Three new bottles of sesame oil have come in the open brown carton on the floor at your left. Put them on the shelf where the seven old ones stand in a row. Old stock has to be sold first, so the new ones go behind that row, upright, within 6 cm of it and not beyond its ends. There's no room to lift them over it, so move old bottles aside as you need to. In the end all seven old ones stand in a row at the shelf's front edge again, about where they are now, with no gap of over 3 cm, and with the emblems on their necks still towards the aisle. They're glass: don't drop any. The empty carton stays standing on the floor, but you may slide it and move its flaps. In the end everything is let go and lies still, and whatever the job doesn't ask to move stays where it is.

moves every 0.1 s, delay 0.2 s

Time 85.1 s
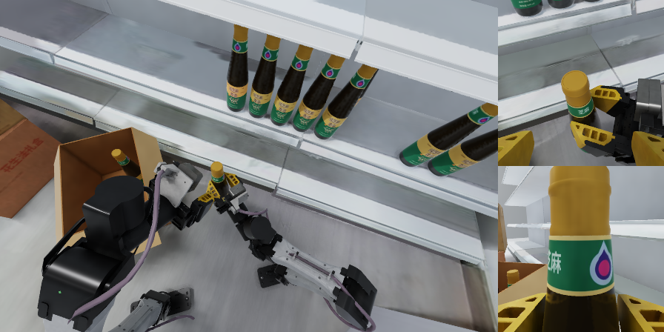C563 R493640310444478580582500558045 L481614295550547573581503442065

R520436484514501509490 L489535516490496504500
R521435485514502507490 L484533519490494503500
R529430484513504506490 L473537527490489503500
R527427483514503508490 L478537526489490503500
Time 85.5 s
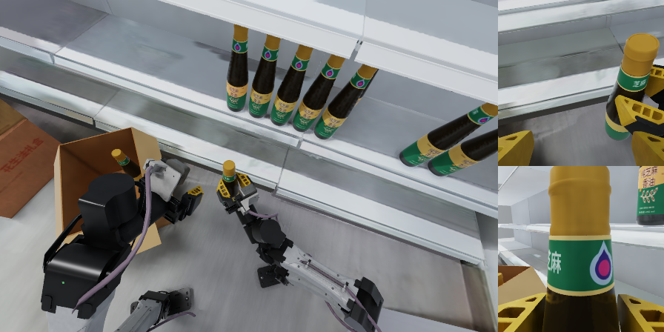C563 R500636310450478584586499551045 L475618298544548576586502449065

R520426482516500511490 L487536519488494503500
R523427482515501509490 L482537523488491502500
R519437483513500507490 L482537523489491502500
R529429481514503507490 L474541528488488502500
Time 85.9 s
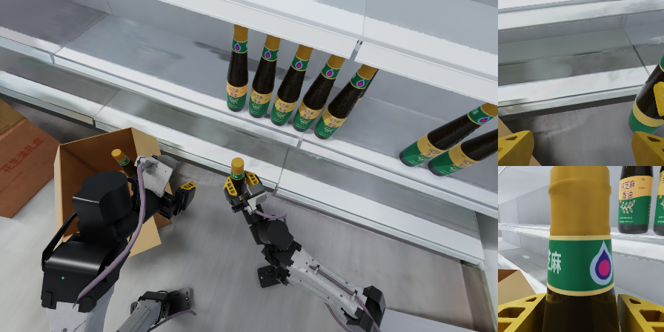C563 R506631310455477586589498546045 L470619301539548579589503455065

R524430481515501508490 L479539524487490502500
R531426480515503508490 L473541528487487502500
R524433480514501507490 L480540525487490502500
R530431479515503507490 L472545530486487501500
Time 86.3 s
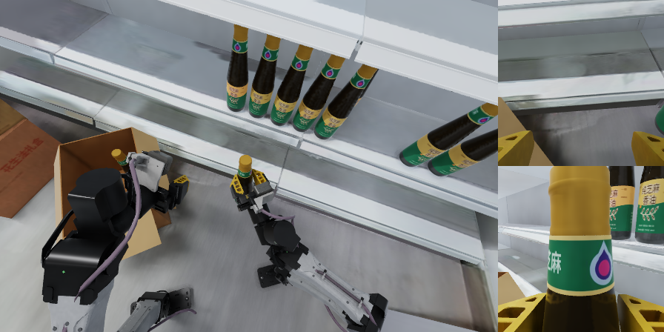C563 R512626310461476589592498540045 L464620305532547582593503463065

R523435479514501507490 L478544526486490501500
R518440480514500506490 L483542522487493501500
R524436479514501506490 L478544525487490501500
R534432479514504505490 L468546531487486501500
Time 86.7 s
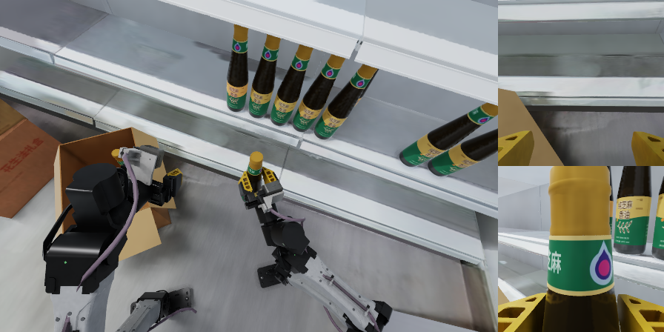C563 R517622310467474591594498534045 L459622308524548584596502471065

R531432478514502506490 L472546528486487501500
R522435476515499507490 L481545522485491501500
R524435475515500505490 L476545523486489500500
R520443478513499504490 L478542522487491500500
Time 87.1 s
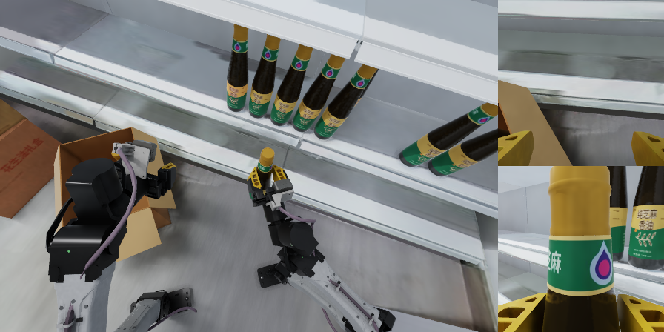C563 R524616310473473593596498527045 L453624313517548586598502480065

R530437476514502504490 L469547527486487500500
R536430473515503504490 L464551531486484500500
R529434473516501505490 L469549527486487500500
R530431471517501505490 L466552526485485499500
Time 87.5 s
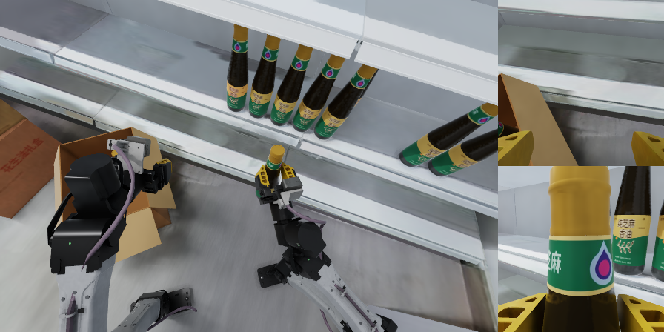C563 R531613311481476595598496519045 L447625317509547588599501489065

R519441472515497503490 L474547521486489499500
R525439473515499502490 L467550522486486499500
R528436471515500502490 L460553523487485499500
R534432469516502502490 L452558525486482499500
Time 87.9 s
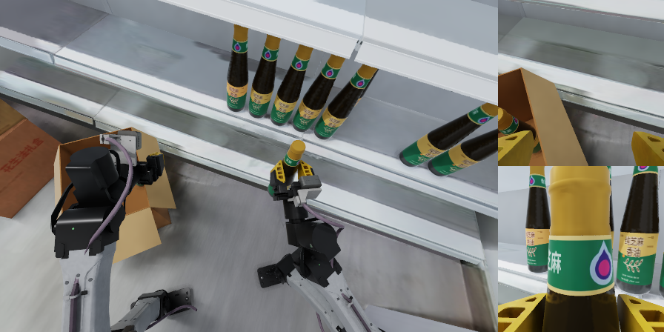C563 R540608311489474596599496510045 L440628321501549587600500499065

R521436468517498502490 L463557520485486499500
R508443468516494501490 L475553515485490499500
R509446469515494500490 L471552511487490499500
R521443469515498499490 L460556511488488499500
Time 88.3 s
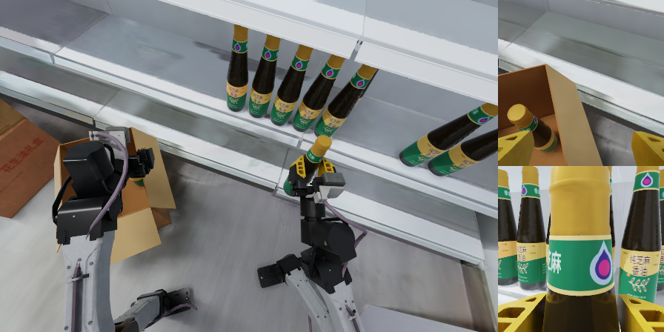C563 R551601310499471596600497500045 L431632325490550586599499512065

R528436467516501499490 L451564510486486498500
R513438466517496498490 L461561509486488498500
R506440468516494496490 L462562507486489498500
R506445472514495495490 L459563505486489497500
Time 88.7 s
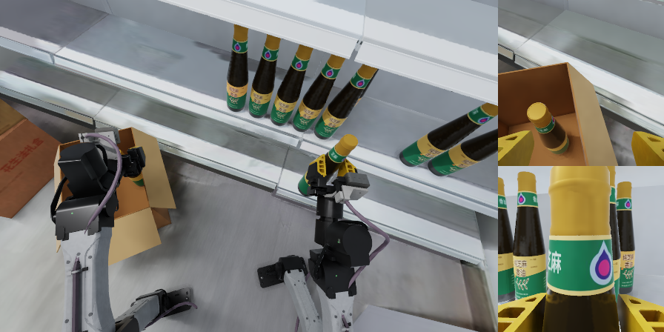C563 R565595308513469594599500486045 L420636327481549585597499522065

R511444472513498494490 L452566503486487497500
R500448473512495493490 L462563503486490497500
R497447473512495492490 L476557503486493497500
R498446474512496491490 L486549503487496497500
